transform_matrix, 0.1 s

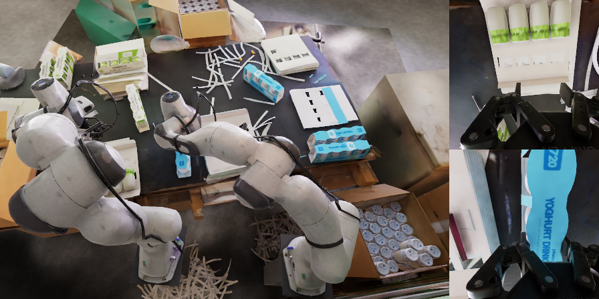R 429 275 109, -2 0 -100, -20 98 1, 54. L 348 631 230, 0 -1 -100, -21 98 -1, 65. Camera -172 43 1151, 50 2 -87, 7 -100 2
right matrix: -0.979 -0.204 -0.018 0.429 -0.205 0.979 0.004 0.275 0.017 0.008 -1.000 0.109; gripper: 0.054
left matrix: -0.977 -0.212 -0.001 0.348 -0.212 0.977 -0.005 0.631 0.002 -0.005 -1.000 0.230; gripper: 0.065

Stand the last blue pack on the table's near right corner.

right matrix: -0.978 -0.210 -0.003 0.428 -0.210 0.978 -0.006 0.269 0.004 -0.006 -1.000 0.137; gripper: 0.015
left matrix: -0.977 -0.212 -0.001 0.349 -0.212 0.977 -0.005 0.631 0.003 -0.005 -1.000 0.230
